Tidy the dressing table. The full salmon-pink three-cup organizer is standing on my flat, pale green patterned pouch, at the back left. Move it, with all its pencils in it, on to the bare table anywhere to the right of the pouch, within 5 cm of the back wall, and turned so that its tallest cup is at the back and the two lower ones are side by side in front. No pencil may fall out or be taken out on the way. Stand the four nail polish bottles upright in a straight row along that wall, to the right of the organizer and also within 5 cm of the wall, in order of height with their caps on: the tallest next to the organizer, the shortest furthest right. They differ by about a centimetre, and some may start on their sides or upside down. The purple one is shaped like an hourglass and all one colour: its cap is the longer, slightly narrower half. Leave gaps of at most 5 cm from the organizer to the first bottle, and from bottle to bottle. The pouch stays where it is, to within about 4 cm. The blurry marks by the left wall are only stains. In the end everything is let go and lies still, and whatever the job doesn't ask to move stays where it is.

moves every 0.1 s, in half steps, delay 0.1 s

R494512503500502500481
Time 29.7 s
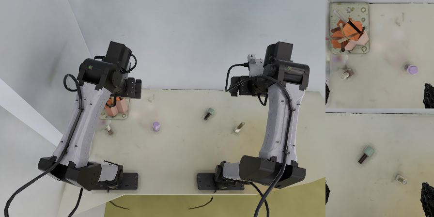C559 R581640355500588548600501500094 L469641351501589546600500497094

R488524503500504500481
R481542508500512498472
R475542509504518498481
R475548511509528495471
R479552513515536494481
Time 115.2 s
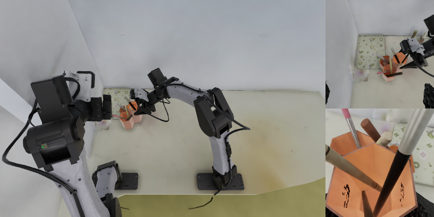C559 R474691358423559475470502595054 L451618328500563578600501499094

R558468404488460516490
R556470404486462514490
R546468420486472514490
R537476439487480512490
R530484454489486509490
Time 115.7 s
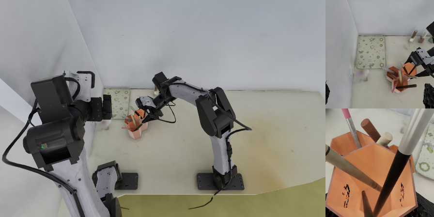C559 R479693350429559463455502589054 L451618328500563578600501499094

R525488462489490509490
R524492465489492507490
R524496467489494505490
R522494469486496504490
R521496473486498504490
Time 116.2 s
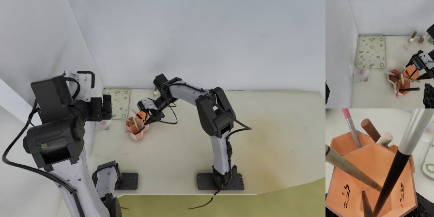C559 R481694349430559461450498587054 L451618328500563578600501499094

R521500477488498502490
R522506479490500501490
R520508481490500499490
R520506481488500500490
R520504481490500499490
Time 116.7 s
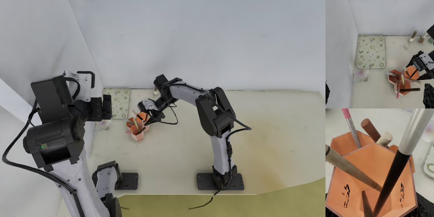C559 R481695349430559461450497586054 L451618328500563578600501499094

R518504482490500499490
R518504482490500499490
R518504482490500499490
R518504482490500499490
R514502484492500499490
R510500485
R506500487
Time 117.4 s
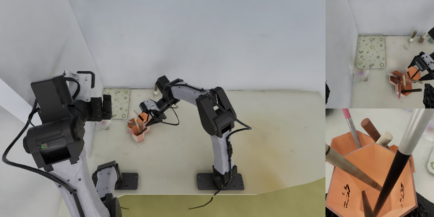C559 R483696347428557459450499587054 L451618328500563578600501499094

R505498489
R503498494
R503498494
R503498494
R501498496
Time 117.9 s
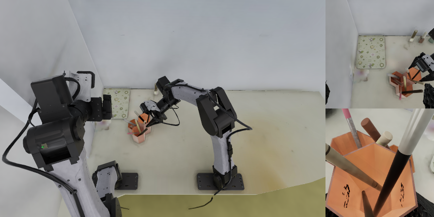C559 R483696347429557459450500587054 L451618328500563578600501499094

hold
hold
hold
R500498500500500498518
R500498500500500498518
R500498500500500500516
